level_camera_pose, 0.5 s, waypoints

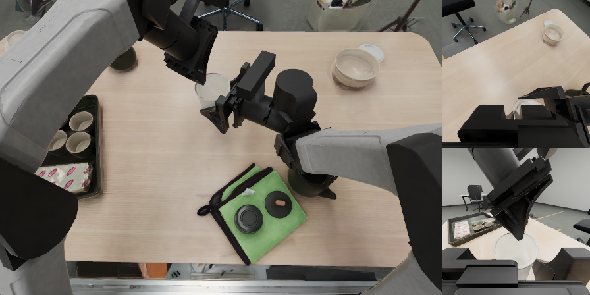R -23 445 328, -85 12 52, 52 0 85, 66. L -48 395 348, 42 82 38, 78 -11 -62, 4. Camera 548, -1 90 43, 100 1 0
R494611332415512552552500585066 L488599337542582538578489438004

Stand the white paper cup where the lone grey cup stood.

R500609328416513553554500584074 L482599339542582539578490438000
